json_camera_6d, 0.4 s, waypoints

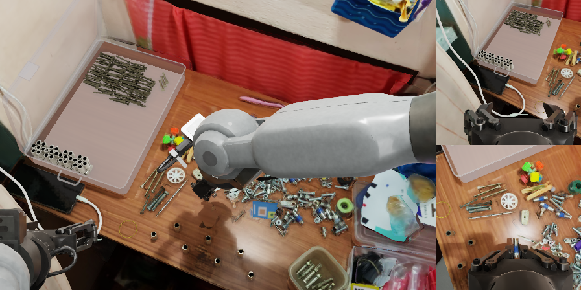R -17 90 915, -12 31 94, 69 -66 30, 9. L -255 129 752, -5 -10 99, 100 -3 5, 89. Camera 914, 0 -49 -87
{"right": {"position": [-0.017, 0.090, 0.915], "rotation": [-0.712, -0.688, 0.140, 0.692, -0.655, 0.302], "gripper": 0.009}, "left": {"position": [-0.255, 0.129, 0.752], "rotation": [-0.021, -0.995, -0.100, 0.998, -0.026, 0.049], "gripper": 0.089}}

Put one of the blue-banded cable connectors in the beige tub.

{"right": {"position": [0.121, 0.148, 0.882], "rotation": [-0.871, -0.466, 0.152, 0.489, -0.802, 0.344], "gripper": 0.000}, "left": {"position": [-0.255, 0.129, 0.752], "rotation": [-0.021, -0.995, -0.100, 0.998, -0.026, 0.049], "gripper": 0.089}}
